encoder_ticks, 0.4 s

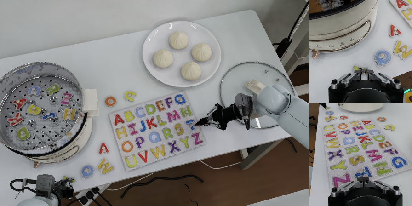R joints -30 36 -28 71 27 4 -52, 462 -221 14, 18 69 -70, 97 -24 1, 0. L joints 153 31 -62 -112 -98 -2 -29, 383 258 18, 44 -17 -88, -35 -94 0, 8. Camera 118 33 1071, 40 -11 -91, -26 -96 0
1704,2454,1735,2851,2350,2091,1454,0,3787,2399,1338,768,932,2028,1721,8

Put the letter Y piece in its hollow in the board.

1704,2455,1733,2849,2348,2088,1454,0,3736,2379,1341,726,934,2079,1719,0
